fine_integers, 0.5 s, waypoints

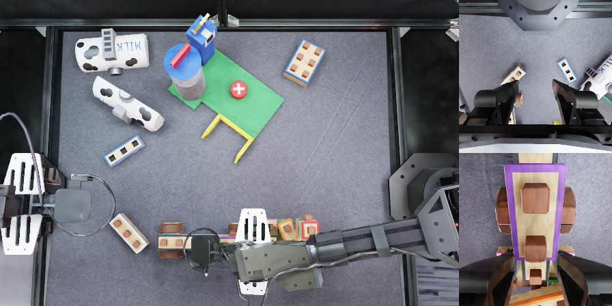R -97 -71 91, 0 -14 -99, 100 -1 0, 31. L -7 305 205, 0 -4 -100, 100 0 0, 53. Camera 2 -9 844, 12 0 -99, 0 -100 0
-9723,-7095,9053,21536,21415,-1526,3125,-661,30480,20543,21971,22049,-427,5329

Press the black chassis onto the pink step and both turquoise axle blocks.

-9985,-7406,7698,21485,21314,-1626,0,-701,30324,19943,22160,22126,-147,5400
